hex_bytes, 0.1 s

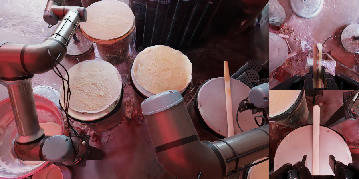R 558 792 224, -1 100 -4, -99 0 14, 56. L -424 946 838, 4 100 1, -30 0 95, 20. Camera 1775, 1 92 39, 100 -1 0

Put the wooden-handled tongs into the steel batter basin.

8008008008008008005B47FC7FC803809801800FF0
